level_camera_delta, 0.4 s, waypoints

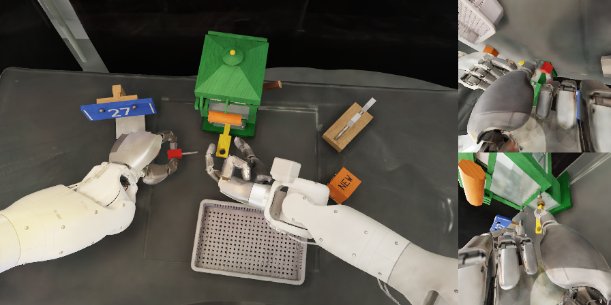R -6 849 288, -30 7 95, 95 10 29, 43, tips -52 -68 200, -49 -121 200, -25 -77 96, -5 -80 91, 13 -87 82. L -121 880 276, 44 88 19, -21 -10 97, 14, tips -42 83 193, -42 106 193, -25 77 98, -4 79 93, 14 85 83. Camera 950, 0 95 30, 100 0 0

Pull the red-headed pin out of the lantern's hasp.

R500500500500500500503t500499500i500501500 L501525500500500500486i500500500
